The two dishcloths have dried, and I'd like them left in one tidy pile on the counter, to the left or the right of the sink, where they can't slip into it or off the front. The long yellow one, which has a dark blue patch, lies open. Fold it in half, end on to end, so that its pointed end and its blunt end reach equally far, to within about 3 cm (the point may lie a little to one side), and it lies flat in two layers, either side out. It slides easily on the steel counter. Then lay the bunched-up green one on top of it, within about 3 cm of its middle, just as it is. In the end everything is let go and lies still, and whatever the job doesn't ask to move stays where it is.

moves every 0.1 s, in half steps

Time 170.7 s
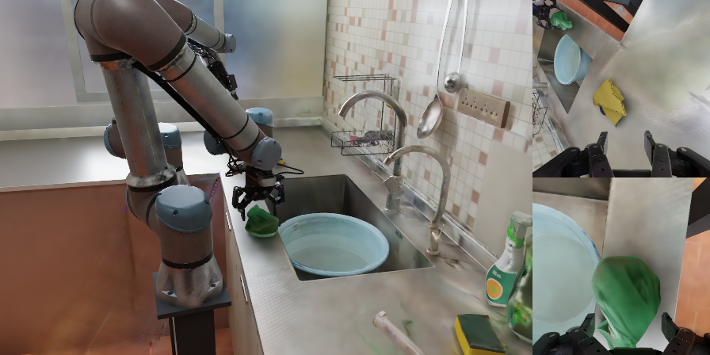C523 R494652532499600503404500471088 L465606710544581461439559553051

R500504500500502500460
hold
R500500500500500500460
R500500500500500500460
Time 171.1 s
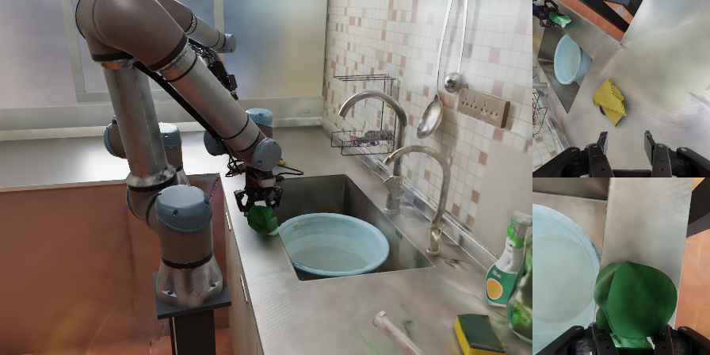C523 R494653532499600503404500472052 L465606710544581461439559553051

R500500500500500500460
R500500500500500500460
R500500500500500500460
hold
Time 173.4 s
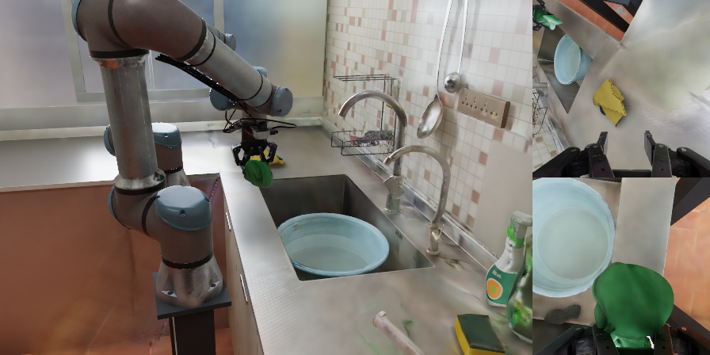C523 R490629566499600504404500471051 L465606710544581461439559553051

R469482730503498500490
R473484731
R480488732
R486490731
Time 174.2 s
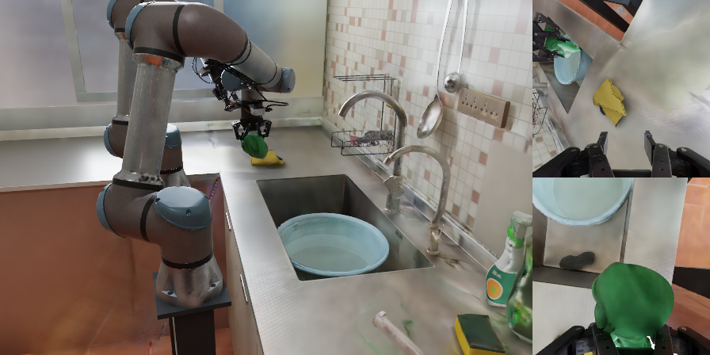C523 R488626622499600505405501470051 L465606710544581461439559553051

R534506728
R540508727
R545510724503498500490
R546510722
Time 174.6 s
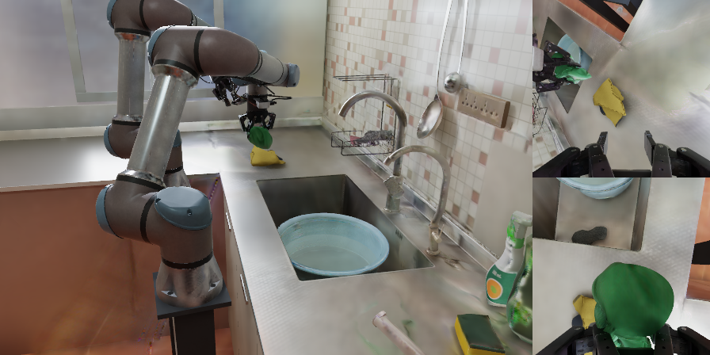C523 R493627649499600506405501470051 L465606710544581461439559553051

R541530693
R534550664
R523562613
R513568571
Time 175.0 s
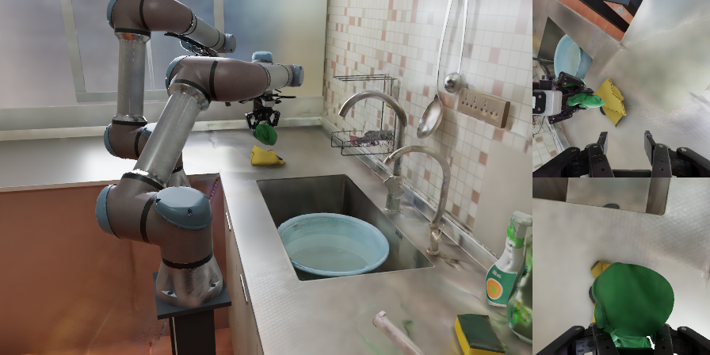C523 R497630668499600507405502469051 L465606710544581461439559553051

R507552539
R502536520
R500520510
R498510506
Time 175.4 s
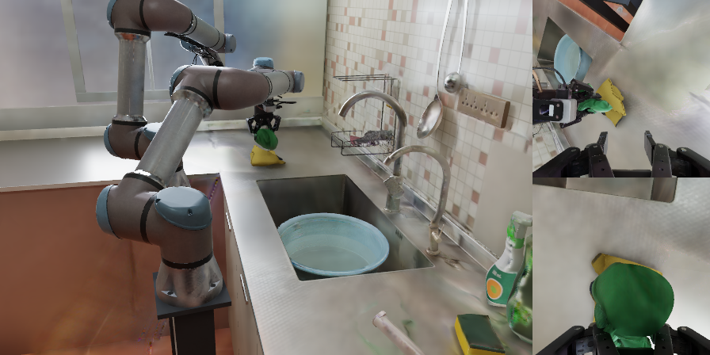C523 R498637673499600507405501469051 L465606710544581461439559553051

R499504504
hold
hold
hold
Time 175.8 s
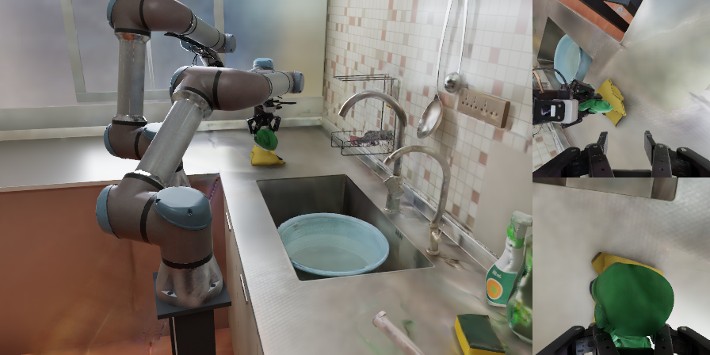C523 R498637673499600507405502469051 L465606710544581461439559553051

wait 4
R498512499
R497524498
R497538498
R497550495
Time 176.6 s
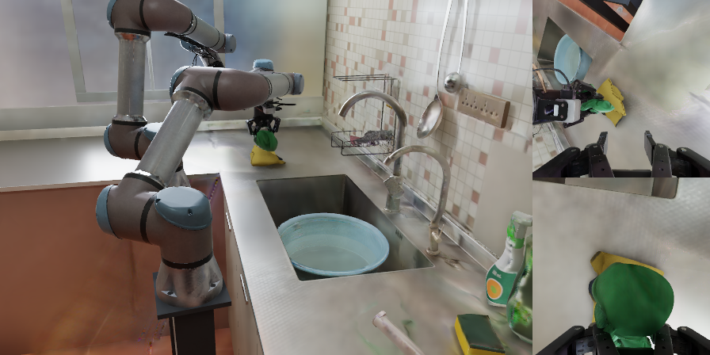C523 R498639673499600507405502469051 L465606710544581461439559553051

R497552495
R497552495
R497540498
R497528498
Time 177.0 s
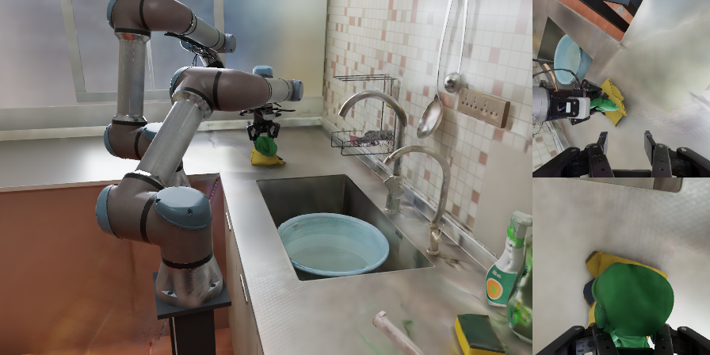C523 R498644673499600507405502469051 L465606710544581461439559553051

R498516499500500500537
R500510497500500500537
R500508497500500500537
R500506497500500500537
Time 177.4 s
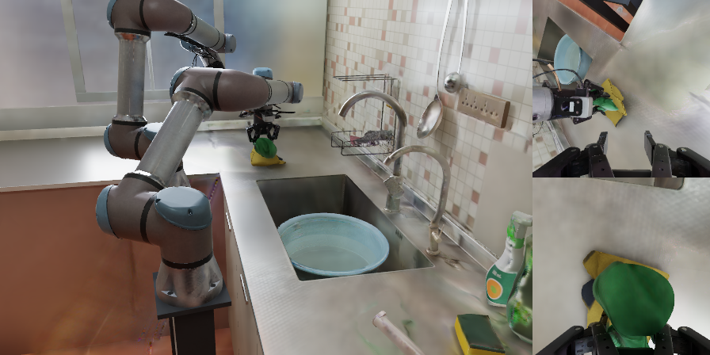C523 R497646673499600507405502469060 L465606710544581461439559553051

R500504497500500500536
R500500500500500500520
R502496501500500500505
R502494501
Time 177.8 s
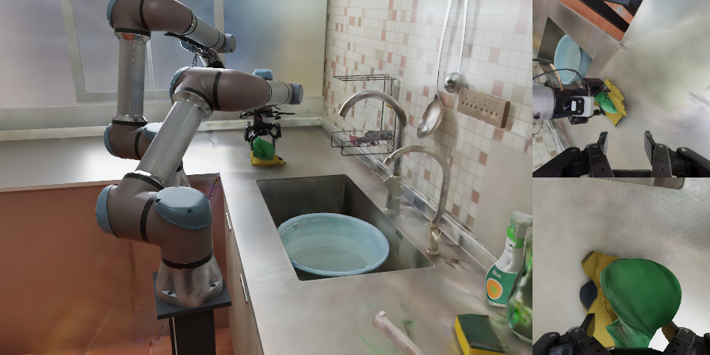C523 R497647673499600507405501469088 L465606710544581461439559553051

R502494501
R502496501
hold
hold
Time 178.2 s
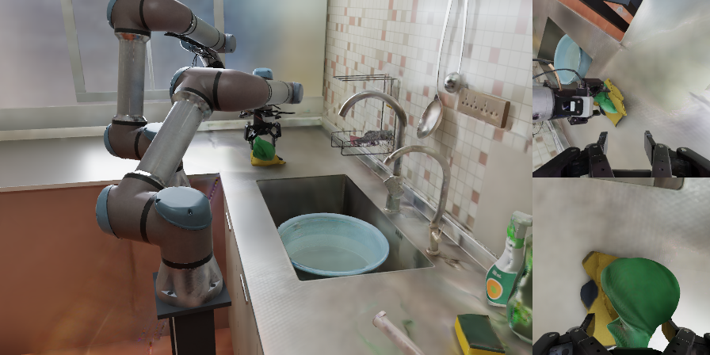C523 R497646673499600507405502469088 L465606710544581461439559553051

hold
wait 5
R500484497
R500468497
R501434493
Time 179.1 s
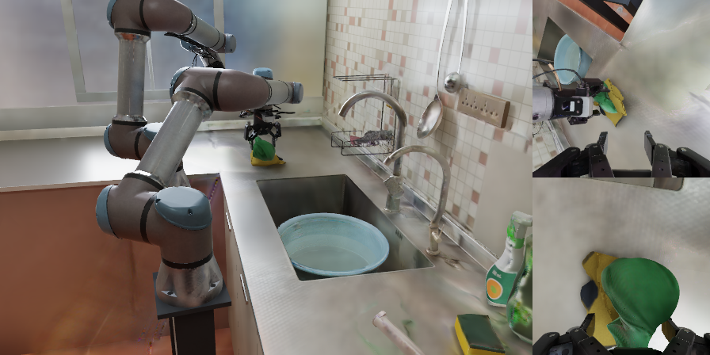C523 R497646673499600507405501469088 L465606710544581461439559553051

R500400490
R501370476503500500500
R503354461506500499500
R503356431522504502500
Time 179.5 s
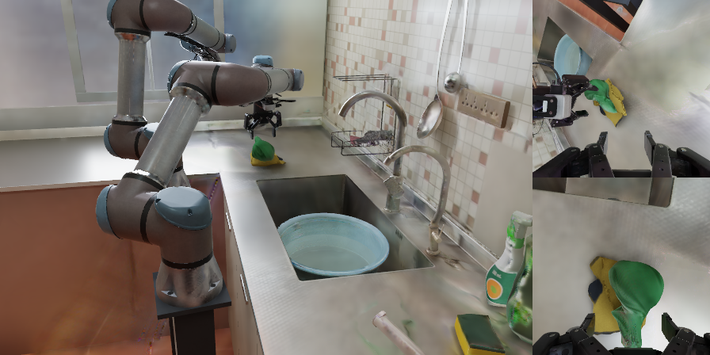C523 R498632670499600508405502469088 L465606710544581461439559553051

R503368403537506501500
R503384380550508504500
R502398362559510503500
R500414365556508503500
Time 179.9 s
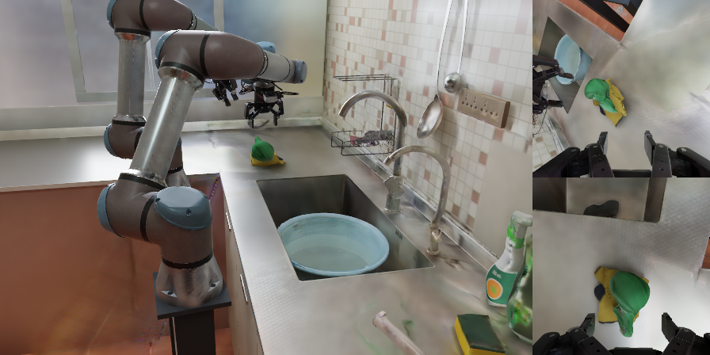C523 R499618658498597525404506473088 L465606710544581461439559553051

R499426372552508502500
R498442396542506502500
R499454418532506502500
R498470445522504502500
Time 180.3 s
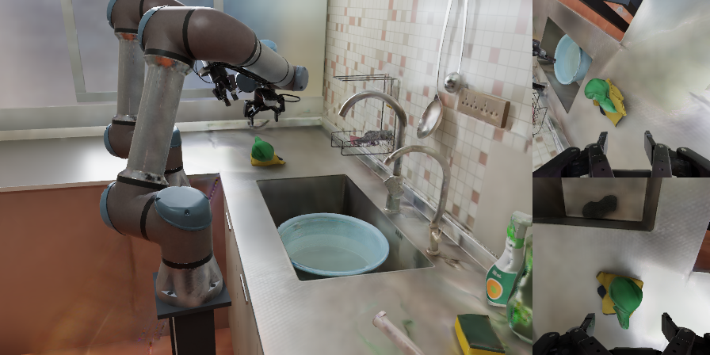C523 R499610645498590543403509477088 L465606710544581461439559553051

R499480466513502500500
R499488482507500501500
R499492492
R498496496
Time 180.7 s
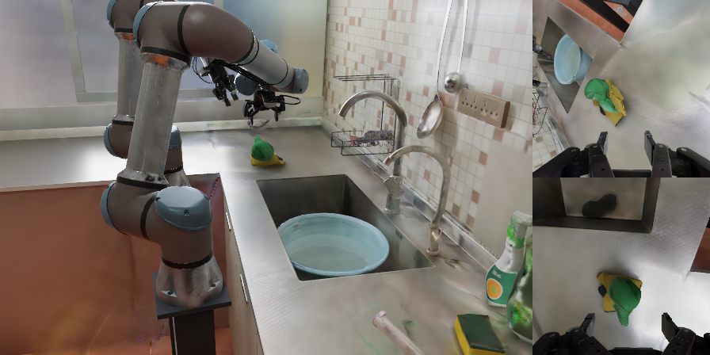C523 R499609642498589546403510478088 L465606710544581461439559553051

R500496497
hold
hold
hold
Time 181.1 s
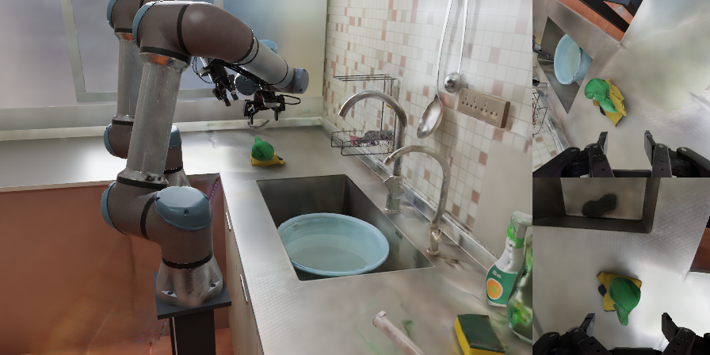C523 R498608641498588547403510478088 L465606710544581461439559553051

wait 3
R498508516493500499500
R496516530488500499500
R493534561474496497500
R490552587464494497500
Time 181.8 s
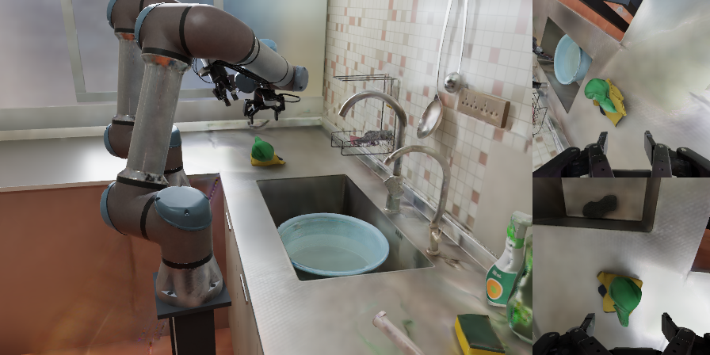C523 R498610645499590543403509477088 L465606710544581461439559553051

R487566617451492497500
R484578637441490497500
R483590634440490496500
R483596622442490495500
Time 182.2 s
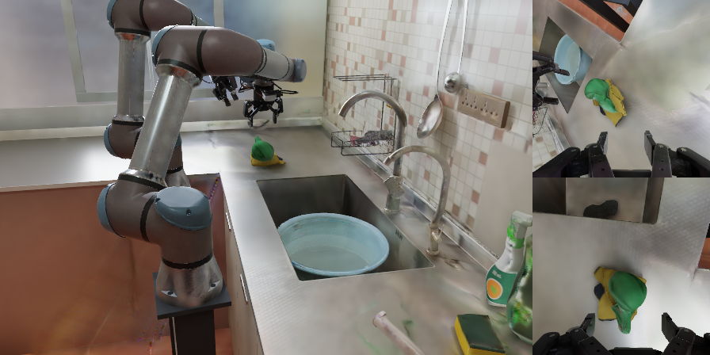C523 R498618660499598522404505472088 L465606710544581461439559553051

R484608592457492497500
R486616566471496498500
R489622540484498498500
R493626525493498499500
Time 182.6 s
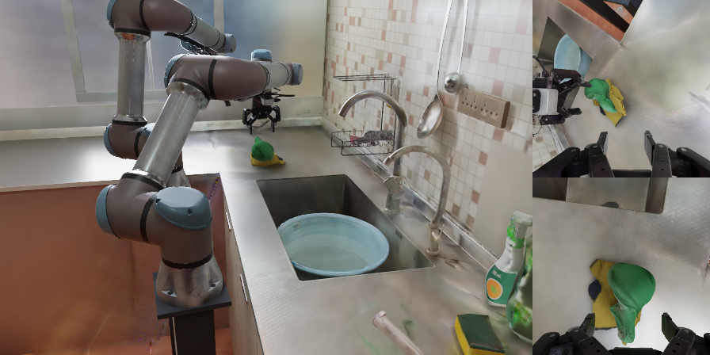C523 R496630669499600508405502469088 L465606710544581461439559553051

R494612513
R497598510
R496584505
R496572502
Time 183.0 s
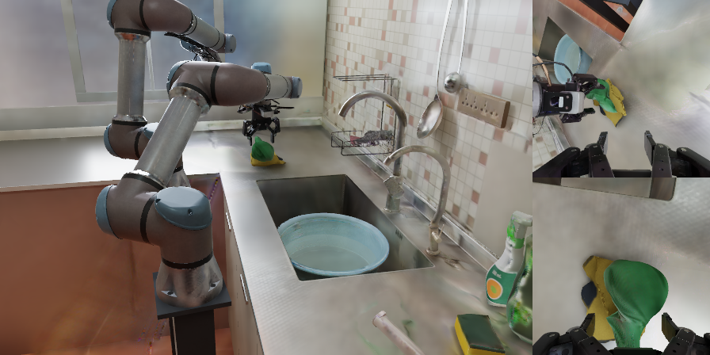C523 R496642671500600507405502469088 L465606710544581461439559553051

R497552500
R496536499
R496524499499500502460
R496516499499500502460
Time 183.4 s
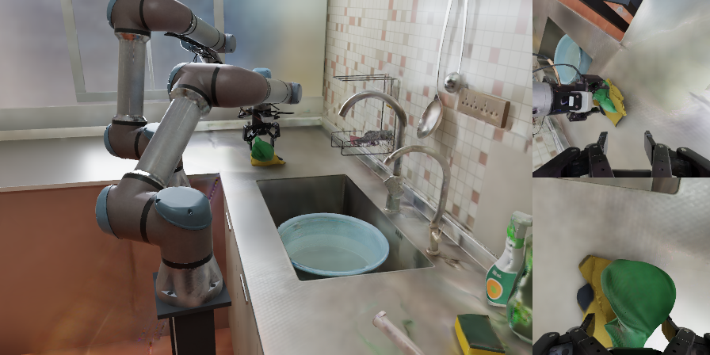C523 R496646671499600507405502469088 L465606710544581461439559553051

R496512499500500500460
R497510500
R497508500498500499460
R497506500498500499460
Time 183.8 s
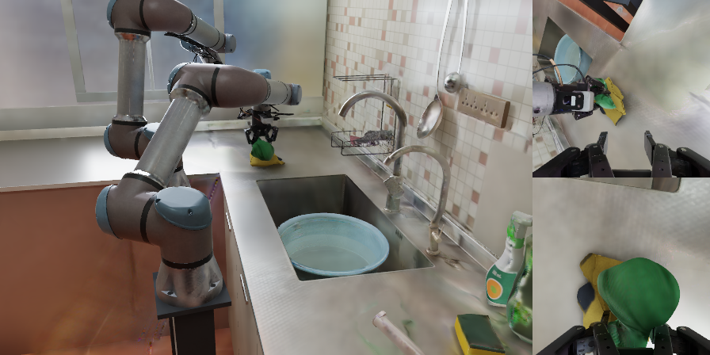C523 R496647671499600507405502469049 L465606710544581461439559553051

R498504499498500499460
R500500500500500500460
R500498500500500500460
R502496501500500500460
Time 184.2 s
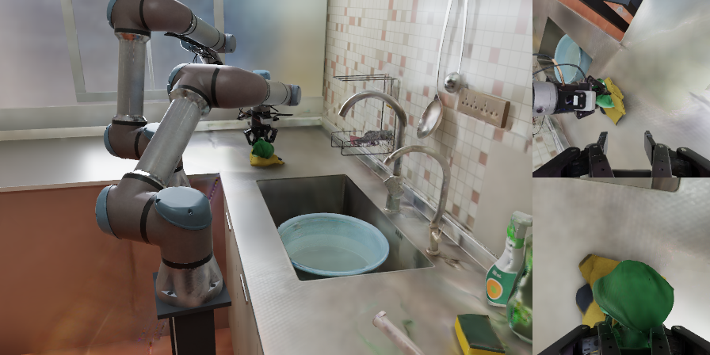C523 R496648671500600507405502469041 L465606710544581461439559553051

R502496501500500500460
R502496501500500500460
hold
hold
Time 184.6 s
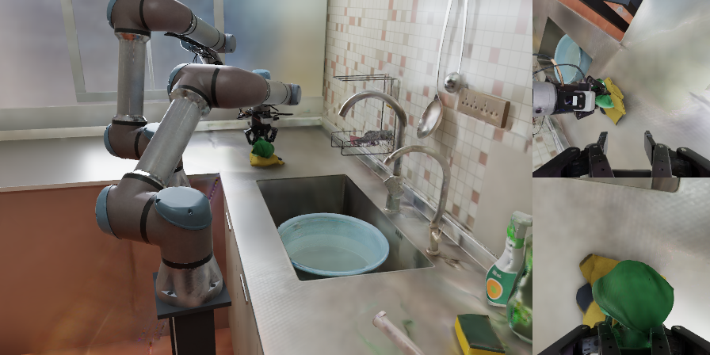C523 R496647671500600507405502469041 L465606710544581461439559553051

hold
hold
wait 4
R500490500
R502478501
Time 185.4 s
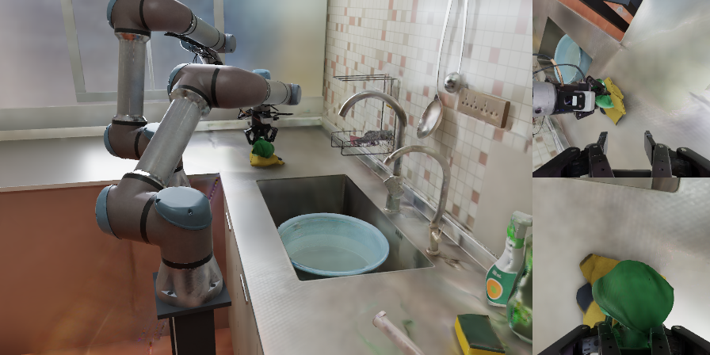C523 R496647671500600507405502469041 L465606710544581461439559553051

R507474513
R513472526
R515486530
R515506527
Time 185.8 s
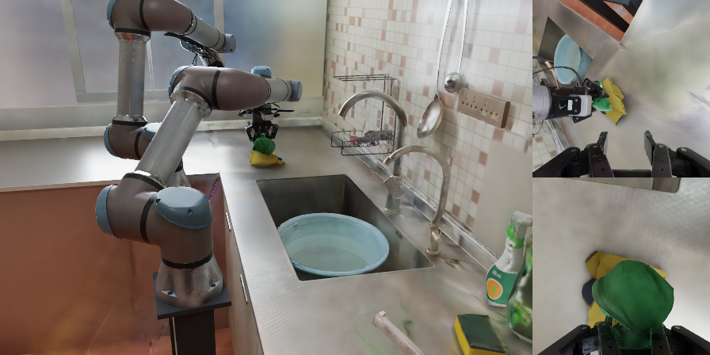C523 R497644673500600507405502469040 L465606710544581461439559553051

R511518519
R507528511
R505524507
R502516504
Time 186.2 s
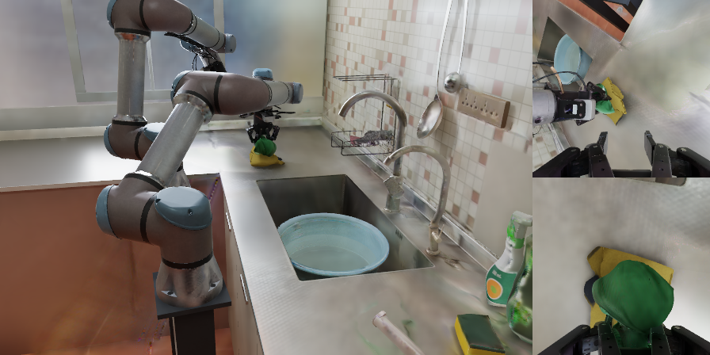C523 R498647675500600506405502469040 L465606710544581461439559553051

R500510503500500500540
R502504501500500500540
R500504500500500500540
R500502500500500500540
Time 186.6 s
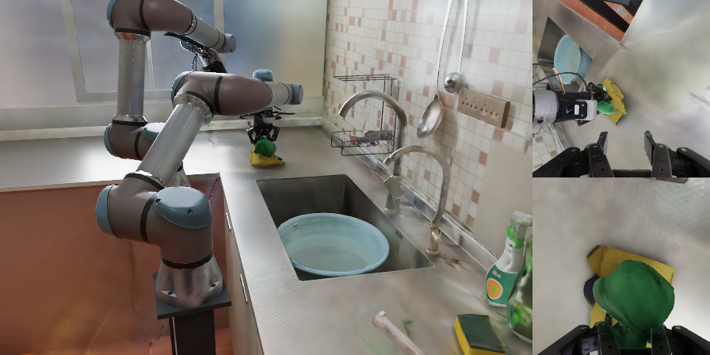C523 R498648675500600507405502469049 L465606710544581461439559553051

R500502500500500500540
R500500500500500500530
R500498500500500500516
R500498500500500500508
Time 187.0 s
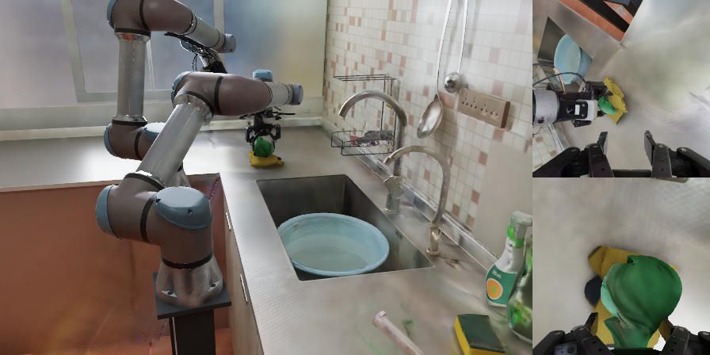C523 R498648675500600507405502469083 L465606710544581461439559553051

R500498500500500500507
hold
hold
hold
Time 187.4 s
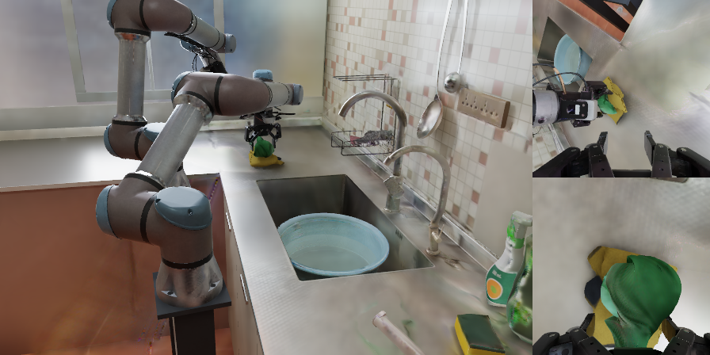C523 R498648675500600507405502469088 L465606710544581461439559553051

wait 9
R501480498
R500462497
R501420496
R501382496
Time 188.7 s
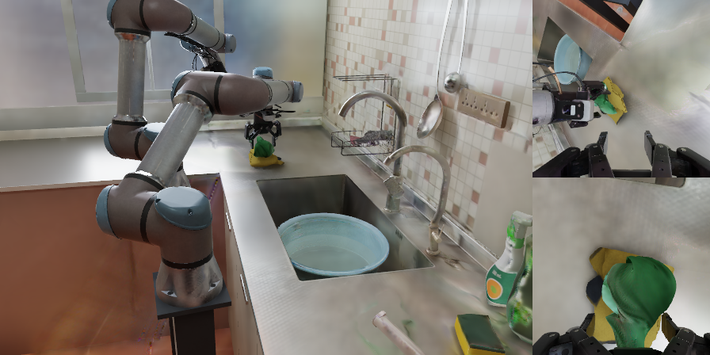C523 R498644675500600506405502469088 L465606710544581461439559553051

R500354477504502501500
R501336460510502500500
R502344420526504503500
R503360383540506504500
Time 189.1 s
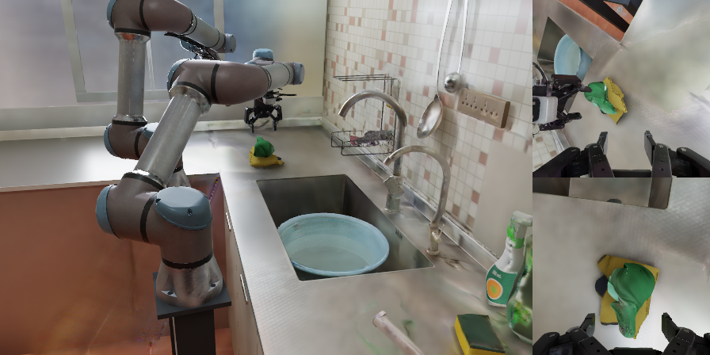C523 R498626670499599511405503470088 L465606710544581461439559553051

R504378353553508504500
R503392332560508504500
R500410332559508503500
R499422339554508502500
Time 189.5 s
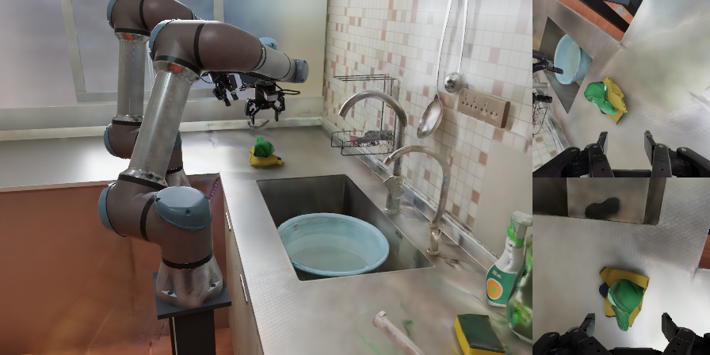C523 R499612653498594533404507474088 L465606710544581461439559553051

R497440368544506502500
R496452395534506502500
R496468431523504503500
R498482458514502501500
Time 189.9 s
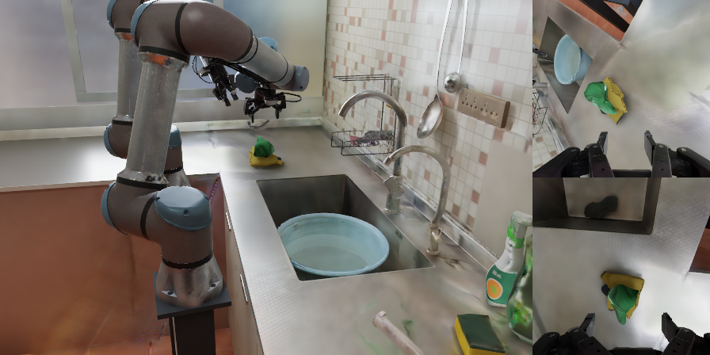C523 R499606640499588548403510478088 L465606710544581461439559553051

R499490476507500501500
R499496489
R499498494
hold
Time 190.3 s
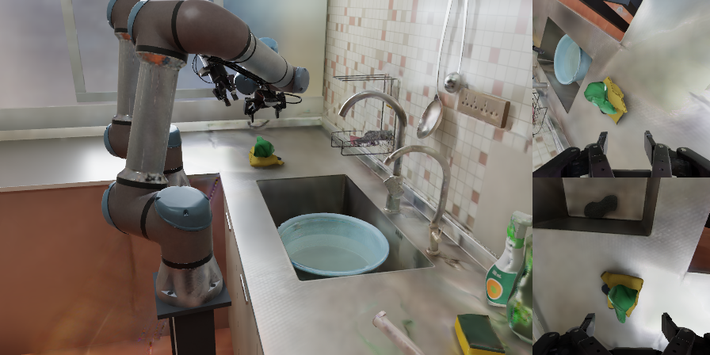C523 R499605638499587550403511479088 L465606710544581461439559553051

hold
hold
hold
hold
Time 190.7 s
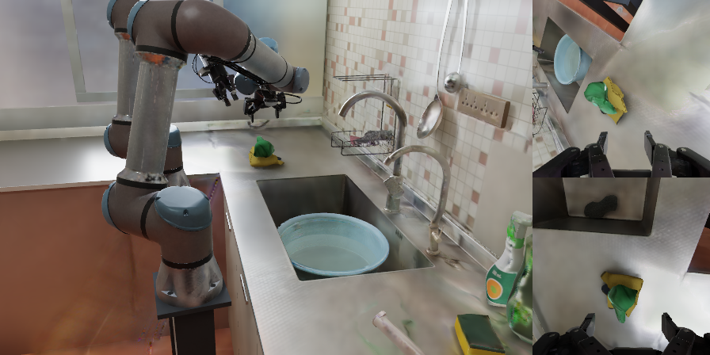C523 R499605637499587550403511478088 L465606710544581461439559553051

hold
hold
hold
hold
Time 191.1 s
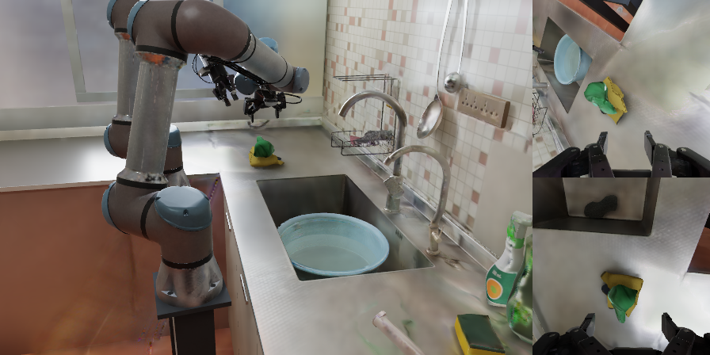C523 R499605637499587550403511478088 L465606710544581461439559553051

hold
hold
hold
hold
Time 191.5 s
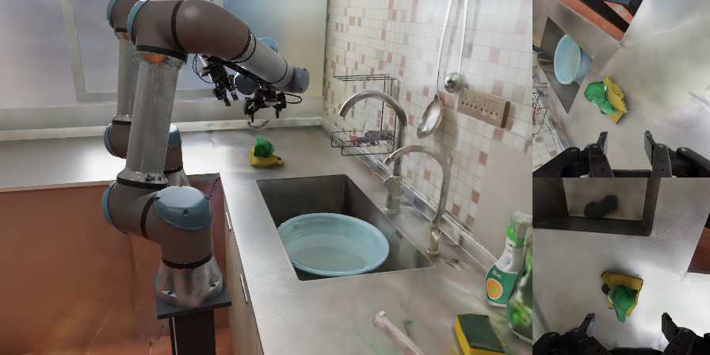C523 R499605637499587550403511478088 L465606710544581461439559553051

done
